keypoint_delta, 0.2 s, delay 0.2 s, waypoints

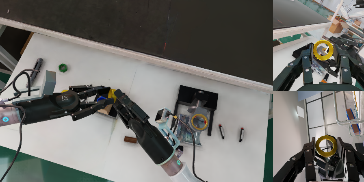R -62 613 214, -62 -31 71, -43 90 2, 41. L -82 603 212, 96 13 24, 28 -41 -87, 41. Camera 931, 0 94 35, 100 0 0

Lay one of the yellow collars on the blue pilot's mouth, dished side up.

R499500499483536501519462500 L500500501489516533512483463
